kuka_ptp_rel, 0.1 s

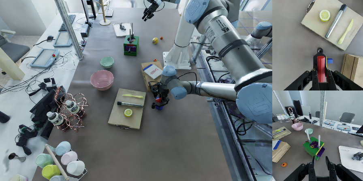R joints 12 -110 143 -52 61 49, 340 -287 291, 63 33 -71, 46 -89 0, 42. L joints -29 -54 -125 -134 -110 -92, 214 554 124, -1 -1 -100, 39 -92 1, 27. Camera 397 1114 1000, 1 -59 -81, -100 -2 1

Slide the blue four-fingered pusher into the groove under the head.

R: GRIP(42.3)
L: GRIP(0.0)
